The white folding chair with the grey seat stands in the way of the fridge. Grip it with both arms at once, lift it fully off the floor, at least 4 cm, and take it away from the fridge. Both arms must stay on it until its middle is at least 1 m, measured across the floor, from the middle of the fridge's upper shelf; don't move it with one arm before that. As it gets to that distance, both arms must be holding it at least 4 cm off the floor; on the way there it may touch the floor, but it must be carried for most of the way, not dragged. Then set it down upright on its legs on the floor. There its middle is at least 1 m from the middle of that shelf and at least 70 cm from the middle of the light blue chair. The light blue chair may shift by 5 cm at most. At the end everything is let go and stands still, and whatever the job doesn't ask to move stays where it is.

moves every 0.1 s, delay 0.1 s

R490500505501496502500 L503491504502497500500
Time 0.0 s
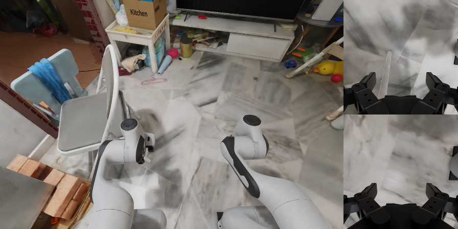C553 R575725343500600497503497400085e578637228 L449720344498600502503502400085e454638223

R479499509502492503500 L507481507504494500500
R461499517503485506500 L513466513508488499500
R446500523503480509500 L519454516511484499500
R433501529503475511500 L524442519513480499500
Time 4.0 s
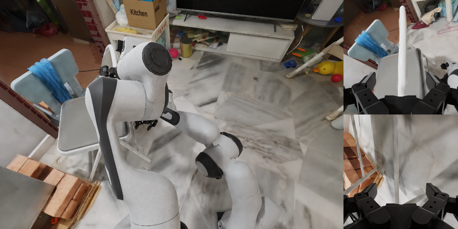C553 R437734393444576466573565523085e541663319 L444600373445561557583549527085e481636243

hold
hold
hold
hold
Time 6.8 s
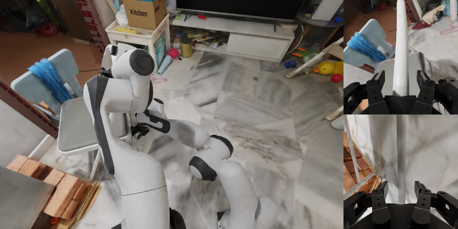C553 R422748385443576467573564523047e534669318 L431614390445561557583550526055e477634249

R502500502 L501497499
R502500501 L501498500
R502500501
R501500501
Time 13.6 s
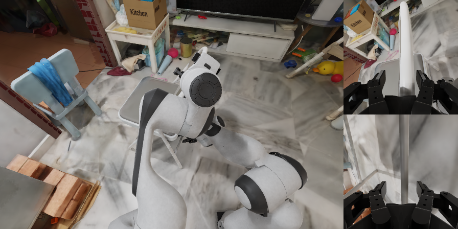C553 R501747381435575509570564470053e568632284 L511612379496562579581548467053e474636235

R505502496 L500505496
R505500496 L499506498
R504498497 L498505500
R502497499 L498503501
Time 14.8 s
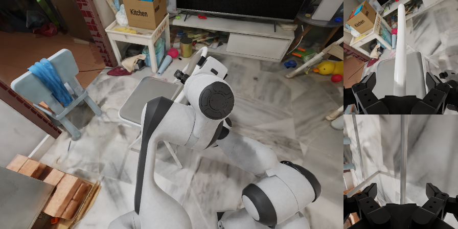C553 R510738380435575514570566473085e572630275 L513607368493561579581550469085e476639230

R528470489496500499500 L501470468
R519484491496500498500 L499480482
R511496493496500498500 L499488492
R506504495495500497500 L498494499
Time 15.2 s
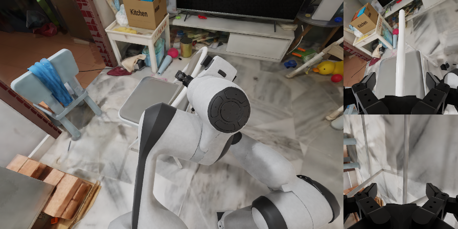C553 R517727379434574514569567473085e576629266 L514599358493560580580551469085e476640227

R504506496495500497500 L498496501
R504506497495500497500 L498496501
R503505498495500497500 L498496501
R503503500496500498500 L498495501
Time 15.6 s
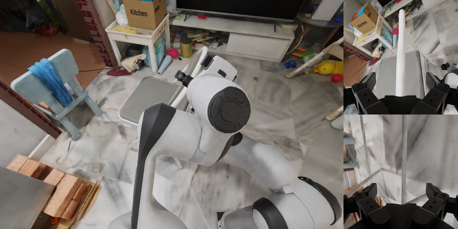C553 R517728377435575513570566472085e576629265 L513599358493560579580551469085e476640227

R502502502 L500495502
R500501503 L502497503
R498500504 L504499504
R497500504 L503500504
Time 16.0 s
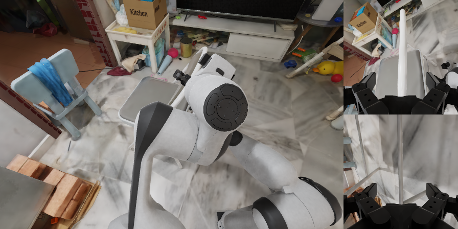C553 R519728377436576511571564471085e576629265 L513598357494561579580550468085e475639228

R497500503 L502500502
R498501503
R500502502
R500502502
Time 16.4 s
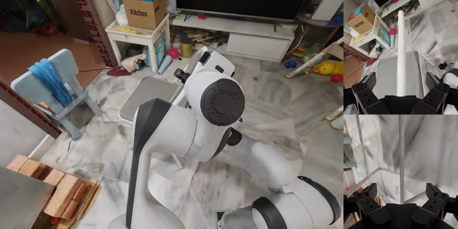C553 R518728377436576511571564471085e576629265 L513598359495562578580549466085e475639229

R501501501
hold
hold
hold
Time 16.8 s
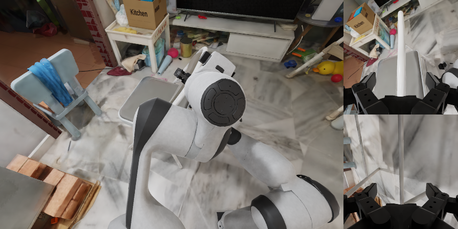C553 R518729378436576511571564470085e575629266 L514598358495562578580549466085e474639229

hold
hold
L498501500
L498500500
L497500500
L497500500
L498500500
L498500500
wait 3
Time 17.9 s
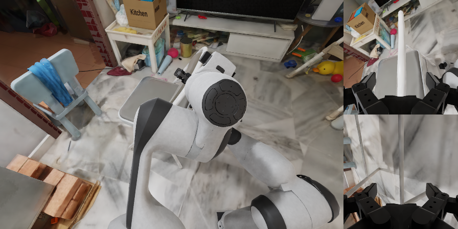C553 R518729378436576511571564470085e575629266 L513598358495562578580550466085e475639229

hold
hold
hold
hold
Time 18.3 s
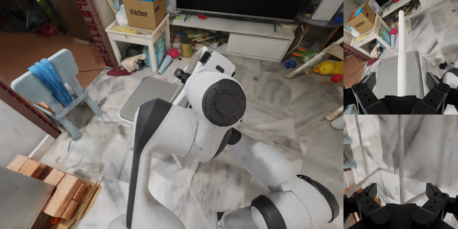C553 R518729378436576511571564470085e575629266 L513598359495562578580549467085e475639229

done
